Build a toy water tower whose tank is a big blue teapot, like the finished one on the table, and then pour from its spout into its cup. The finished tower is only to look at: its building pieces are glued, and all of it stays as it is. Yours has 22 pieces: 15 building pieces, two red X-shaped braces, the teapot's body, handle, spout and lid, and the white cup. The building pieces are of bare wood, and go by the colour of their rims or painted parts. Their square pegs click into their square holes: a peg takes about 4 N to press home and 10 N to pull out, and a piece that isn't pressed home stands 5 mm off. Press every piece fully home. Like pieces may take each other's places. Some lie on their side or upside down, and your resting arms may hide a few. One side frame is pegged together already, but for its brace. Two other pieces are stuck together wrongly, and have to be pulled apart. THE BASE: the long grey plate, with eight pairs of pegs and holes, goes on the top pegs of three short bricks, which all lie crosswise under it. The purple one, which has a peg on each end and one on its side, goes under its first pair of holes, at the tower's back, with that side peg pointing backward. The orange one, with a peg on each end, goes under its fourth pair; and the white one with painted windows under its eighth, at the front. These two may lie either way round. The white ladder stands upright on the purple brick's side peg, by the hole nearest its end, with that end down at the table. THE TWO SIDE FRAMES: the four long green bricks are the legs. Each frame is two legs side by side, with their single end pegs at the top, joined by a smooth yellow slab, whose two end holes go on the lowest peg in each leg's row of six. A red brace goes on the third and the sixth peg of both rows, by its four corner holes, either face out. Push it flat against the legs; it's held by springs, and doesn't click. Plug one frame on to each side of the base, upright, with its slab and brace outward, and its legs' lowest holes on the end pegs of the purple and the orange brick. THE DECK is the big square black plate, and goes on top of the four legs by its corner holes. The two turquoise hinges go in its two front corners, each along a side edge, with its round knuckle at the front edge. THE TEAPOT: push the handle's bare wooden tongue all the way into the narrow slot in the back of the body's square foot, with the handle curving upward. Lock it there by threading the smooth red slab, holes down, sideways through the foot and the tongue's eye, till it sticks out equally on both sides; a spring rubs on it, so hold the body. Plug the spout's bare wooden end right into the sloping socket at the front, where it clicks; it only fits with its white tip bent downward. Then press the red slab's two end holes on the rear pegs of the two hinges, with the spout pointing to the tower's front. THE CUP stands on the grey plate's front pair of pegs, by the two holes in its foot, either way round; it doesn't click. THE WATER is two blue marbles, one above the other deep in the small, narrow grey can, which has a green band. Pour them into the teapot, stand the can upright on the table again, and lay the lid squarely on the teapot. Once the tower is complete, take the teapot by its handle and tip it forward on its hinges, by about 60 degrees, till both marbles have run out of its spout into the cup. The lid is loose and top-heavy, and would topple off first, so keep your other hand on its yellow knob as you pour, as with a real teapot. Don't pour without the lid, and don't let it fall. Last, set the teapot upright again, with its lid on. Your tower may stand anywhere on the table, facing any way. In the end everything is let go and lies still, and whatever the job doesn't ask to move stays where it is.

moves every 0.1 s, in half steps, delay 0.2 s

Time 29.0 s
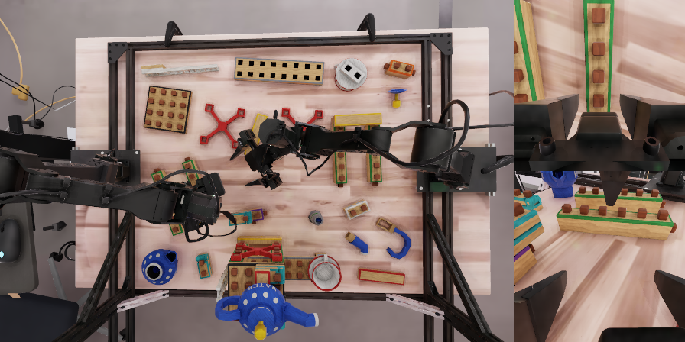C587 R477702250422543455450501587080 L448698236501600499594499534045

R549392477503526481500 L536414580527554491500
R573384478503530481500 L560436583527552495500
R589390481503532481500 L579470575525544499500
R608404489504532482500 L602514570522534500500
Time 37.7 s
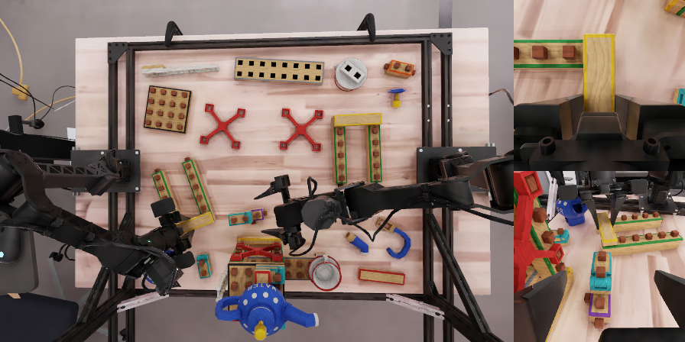C587 R492683223412543481480501598080 L443703213531594512534501406031

L496506503
L497504501
L500498500500500500490
L503494499
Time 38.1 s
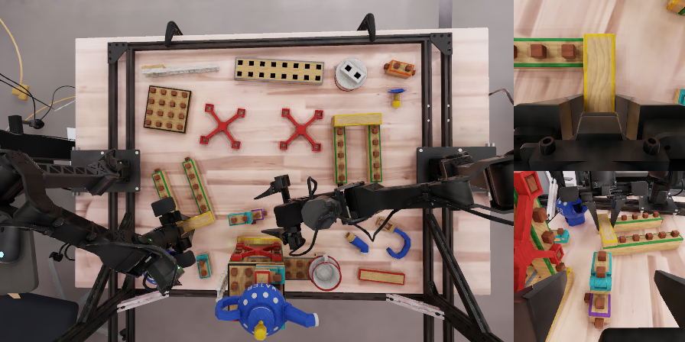C587 R492683223412543481480501598080 L443704213530595512535500406031

hold
hold
hold
hold
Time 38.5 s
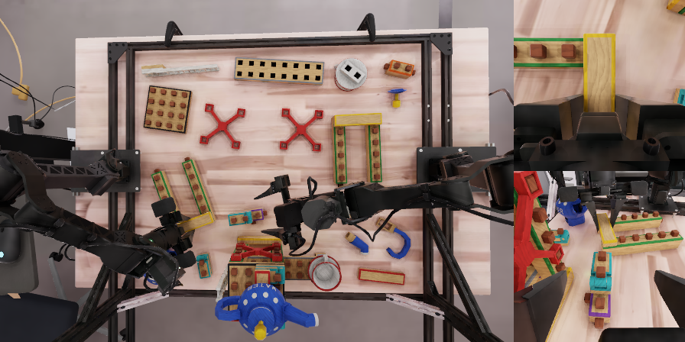C587 R492683223412543481480501598080 L443704212529595512535501406031

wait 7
L499500502498500499514
L499500502498500499514
L500500500500500500511
hold
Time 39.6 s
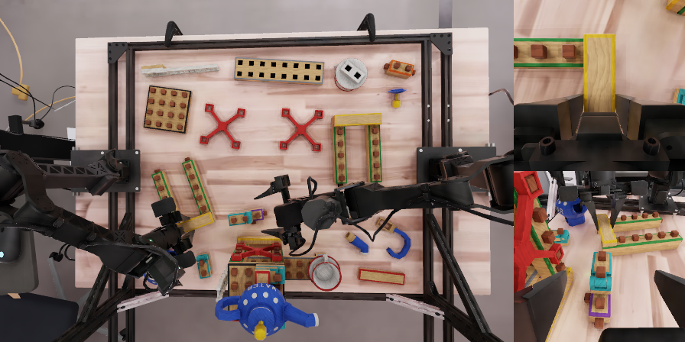C587 R492683223412543481480501598080 L443703212530595511535500406037

hold
hold
hold
L498498499
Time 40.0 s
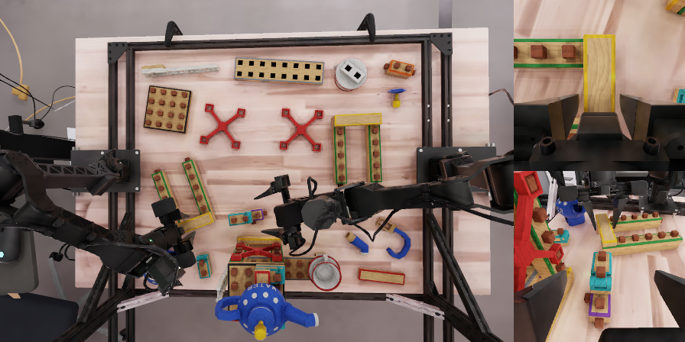C587 R492683223412543481480501598080 L443703212530595511535500406043

L498494499
L491472496
L484448492
L481442493
L482446496
L491466496
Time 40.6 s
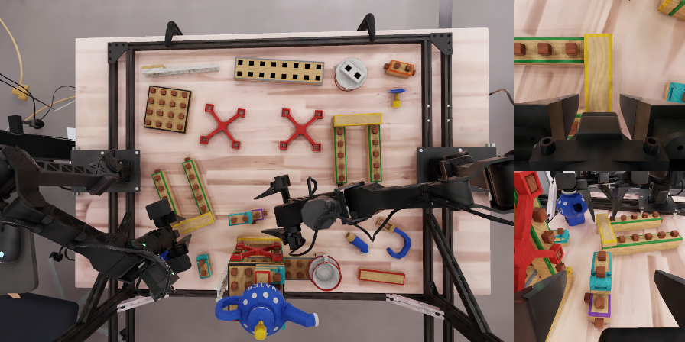C587 R492683223412543481480501598080 L441697211529595511534501406043

L496486498
hold
hold
hold
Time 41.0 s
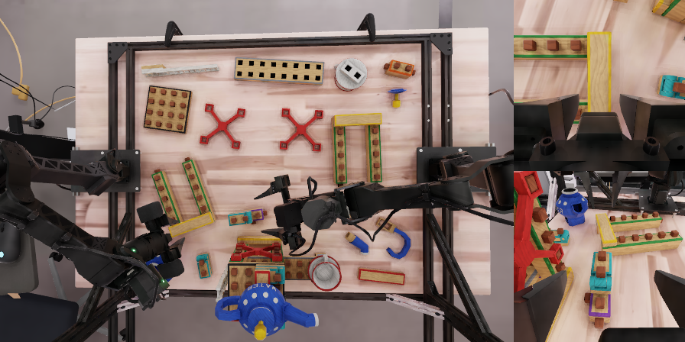C587 R492683223412543481480501598080 L439691211529595511534501406043

hold
R503502526502506501500 L517502515501490498505
R505506554500512500500 L536504531502480496505
R513510600500522500500 L564510565504462493500
R519510630500528500500 L583514590504450491500
R527510631500530500500 L585516613506444492500
R533510619500526500500 L575516624508442493500
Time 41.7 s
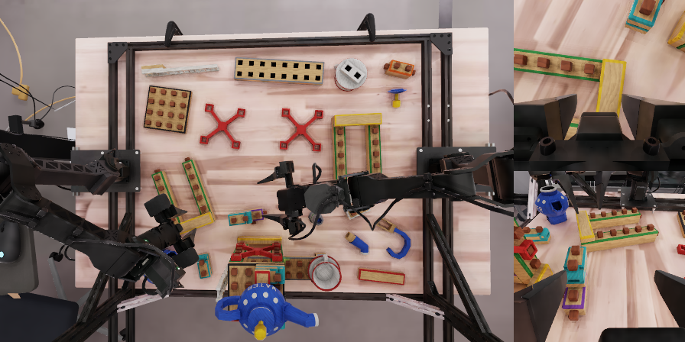C587 R494684236410543491490501599080 L448693220530594518551501414047

R524506574500516500500 L558516636508442493500
R514502540502510501500 L549516645508442493500
R505500509 L531516651510442494500
L517518656512442495500
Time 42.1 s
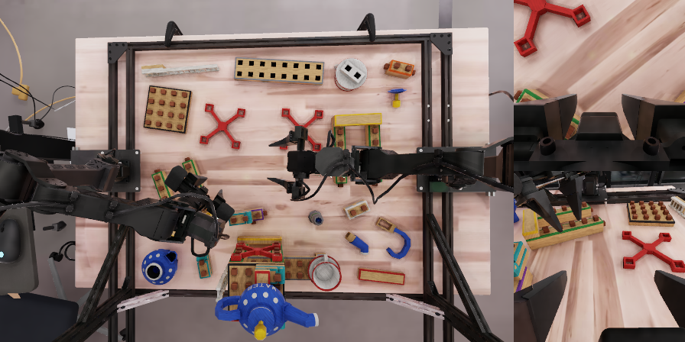C587 R499686256410543505506501600080 L462696245524591534581501441047

L501516639509450495500
L493514619506458496500
L492510572504476500500
L496502531503490499500
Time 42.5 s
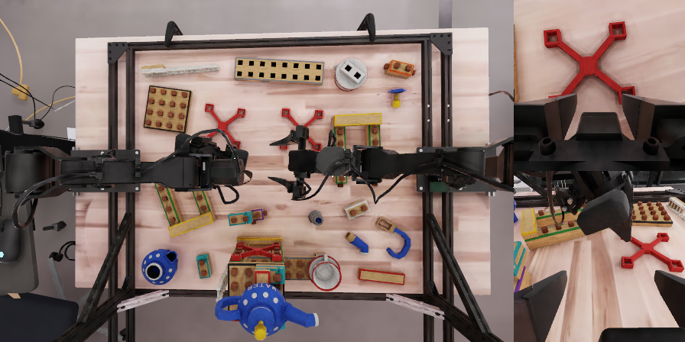C587 R499686257410543506506501600080 L465699274512588547597500475047

L499502506
hold
hold
hold
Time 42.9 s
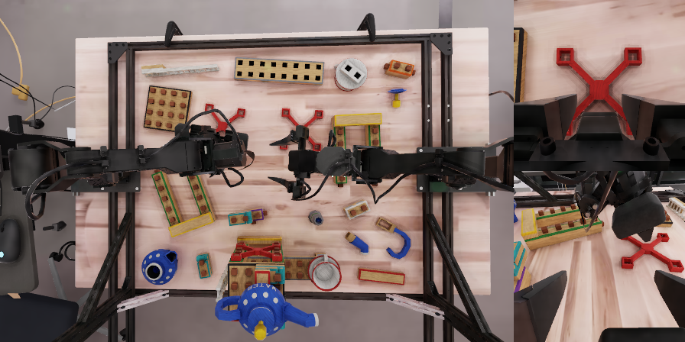C587 R499686257410543506506501600080 L464700281508587549599500483047

hold
L499518506
L502534510
L504550515
L505554516
L503538513
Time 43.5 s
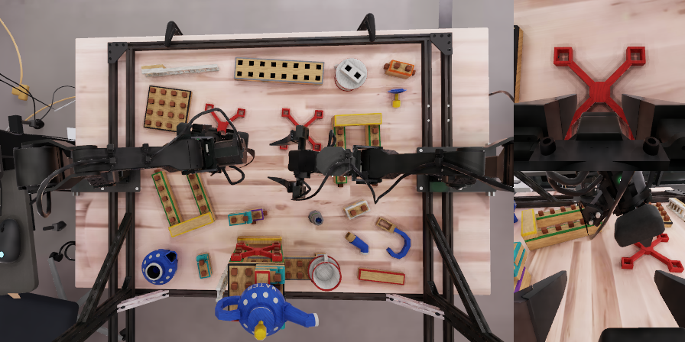C587 R499686257410543506507501600080 L464705282508587549599500483047

L502520505
L501506503501498498465
L500504500502498501465
L500500500500500500477
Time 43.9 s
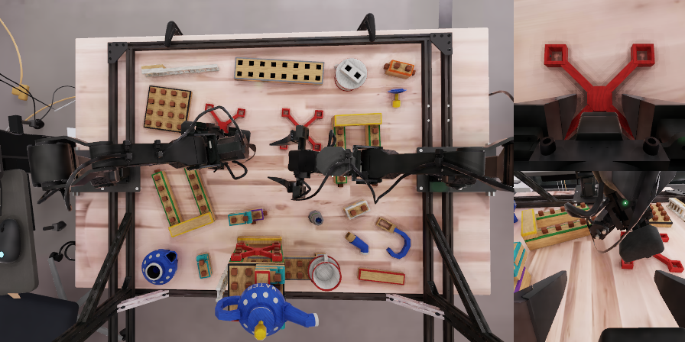C587 R499686257410543506507501600080 L465711284508587549599500483042

L500500500500500500484
L498502499500500500485
L501500498500500500485
hold
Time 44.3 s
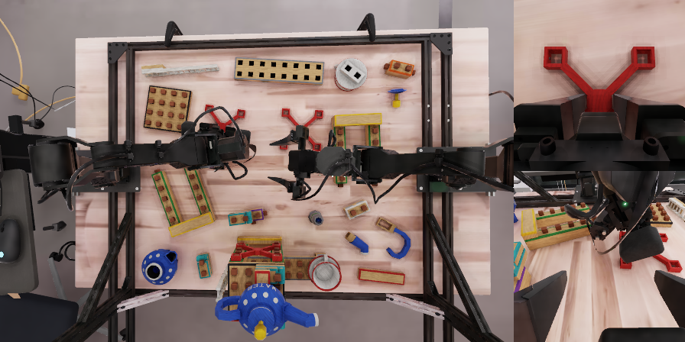C587 R499686257410543506507501600080 L465711285508586550599500484029

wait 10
L500486496
L501472489498498499490
L495450455492490498490
L489434423488484497490
L472422397487478498490
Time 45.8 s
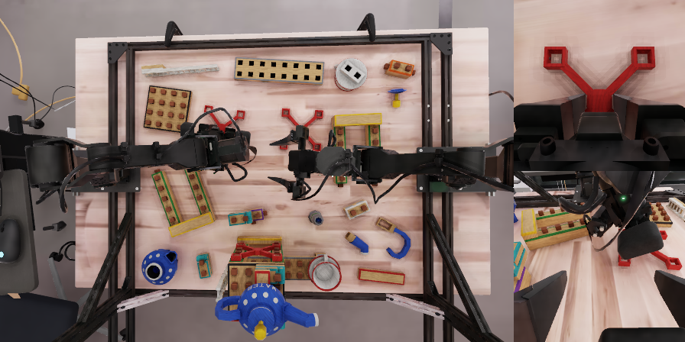C587 R499686257410543506507501600080 L465708282507587549599500485029

L457418388487474500490
L437438389490470502490
L423460393494466504490
L411498400503464504490
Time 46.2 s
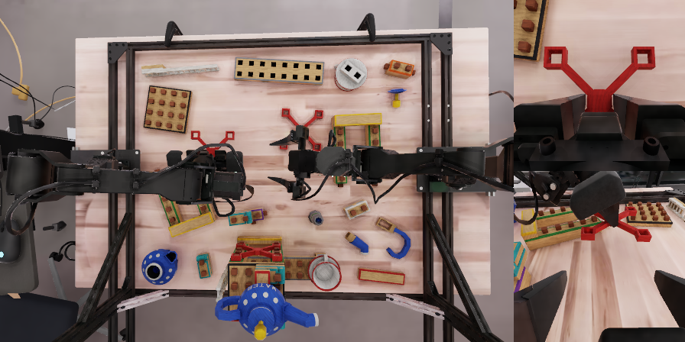C587 R499686257410543506507501600080 L458693262500591542600500501029

L399526406509460504490
L411540436513468504490
L431540459513474500490
L464532482509488500490
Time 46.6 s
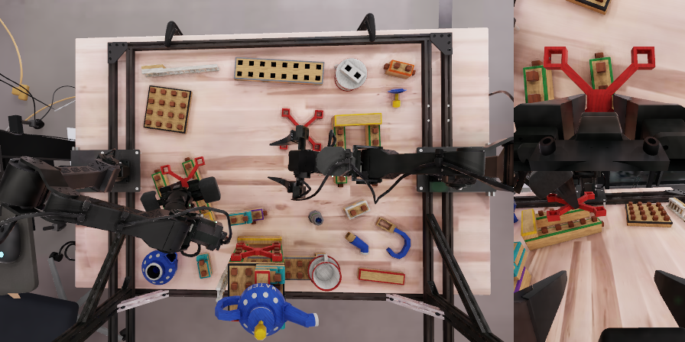C587 R499686257410543506507501600080 L440694243487589543596502526029

L486522493
L498510499
hold
hold
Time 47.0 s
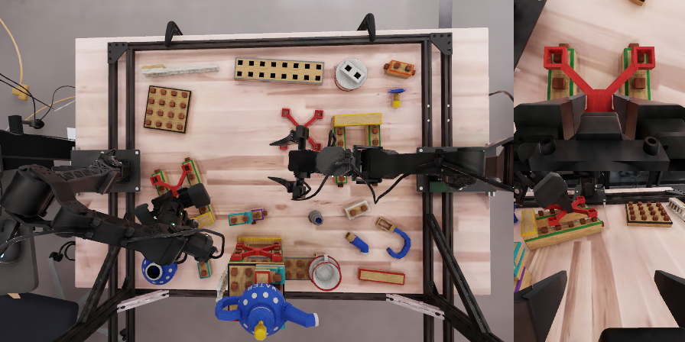C587 R499686257410543506507501600080 L433699239483587547594500534029

hold
L501500503500498500490
L497502505500496500490
L498502504
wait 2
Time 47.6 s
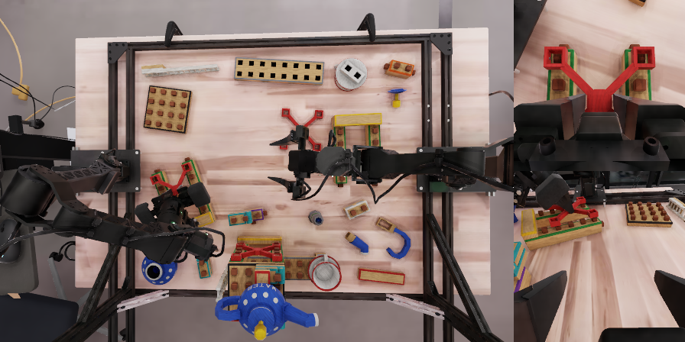C587 R499686257410543506507501600080 L433700240482587547594500535029

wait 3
L499502502
L498502504
hold
L500502500
L500508500
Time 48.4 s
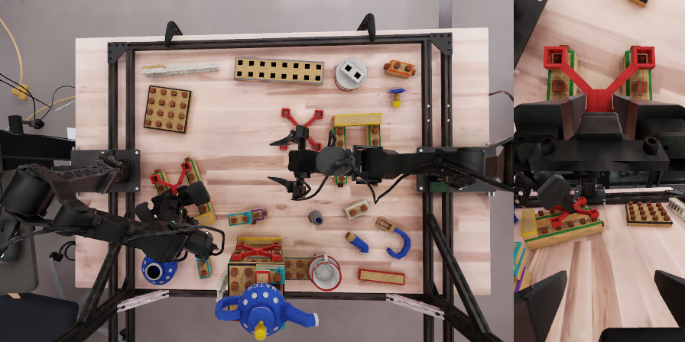C587 R499686257410543506507501600080 L433700240482587546593500536029

L499512502
L502512501
L501510503
L499506502
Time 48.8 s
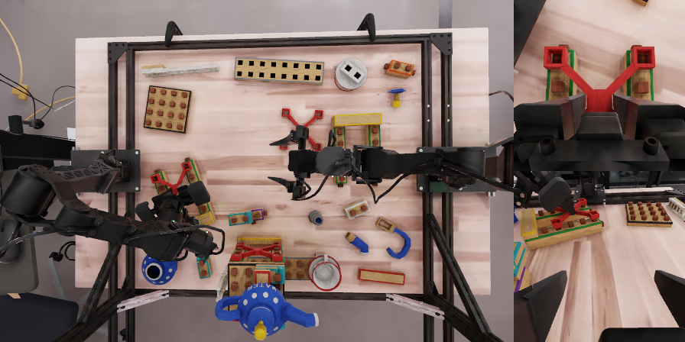C587 R499686257410543506507501600080 L433701240482587547594500535029

hold
hold
hold
hold
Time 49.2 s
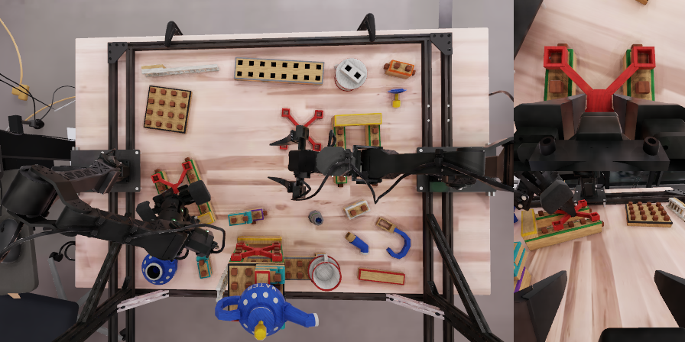C587 R499686257410543506507501600080 L433702241482587546593500536029

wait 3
L500502500
L500506500498500499490
L501510498
L501512498
L501508498498500499490
L498506499
L500504500
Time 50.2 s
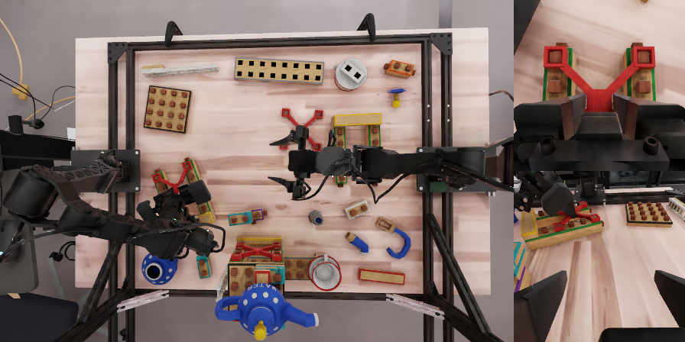C587 R499686257410543506507501600080 L433703241483587546594500535028

L500502500
L499498502
L499496502
hold
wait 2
